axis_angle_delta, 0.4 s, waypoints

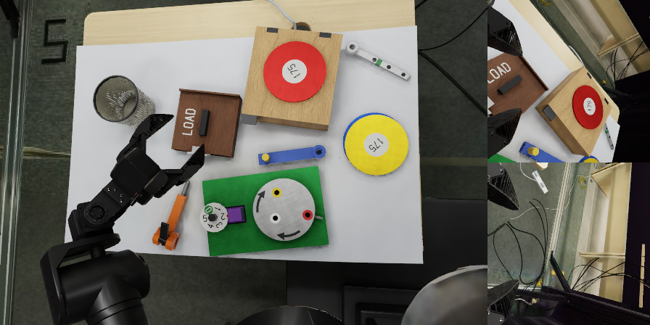R 486 -335 195, 79 22 -57, 27 -96 0, 92. L 277 447 158, 67 -37 -64, -66 -70 -28, 72. Camera 147 216 865, 10 17 -98, 3 -99 -17

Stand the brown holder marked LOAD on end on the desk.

left position: 0.7 0.0 -2.0; rotation: 0.63 -0.17 -0.76 25.2; gripper: 5.7
